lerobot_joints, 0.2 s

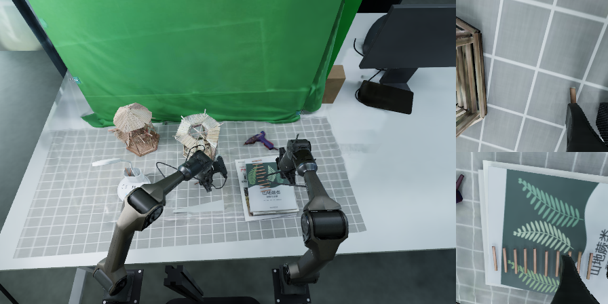R joints 3 100 -76 0 65 80, 357 -288 140, 14 1 -99, -97 -19 -14, 30. L joints -39 127 -102 7 61 32, 384 15 22, 16 0 -99, -94 -29 -15, 18. Camera -111 -49 1025, 54 -3 -84, -2 -100 2
{"right_j1.pos": 3.2, "right_j2.pos": 99.7, "right_j3.pos": -76.5, "right_j4.pos": -0.2, "right_j5.pos": 65.3, "right_j6.pos": 80.5, "right_grip.pos": 30, "left_j1.pos": -39.3, "left_j2.pos": 126.6, "left_j3.pos": -102.3, "left_j4.pos": 6.8, "left_j5.pos": 61.4, "left_j6.pos": 31.5, "left_grip.pos": 18}

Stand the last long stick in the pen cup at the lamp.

{"right_j1.pos": 3.2, "right_j2.pos": 99.7, "right_j3.pos": -76.5, "right_j4.pos": -0.2, "right_j5.pos": 65.3, "right_j6.pos": 80.5, "right_grip.pos": 30, "left_j1.pos": -38.1, "left_j2.pos": 129.4, "left_j3.pos": -105.8, "left_j4.pos": 5.7, "left_j5.pos": 62.5, "left_j6.pos": 32.7, "left_grip.pos": 18}
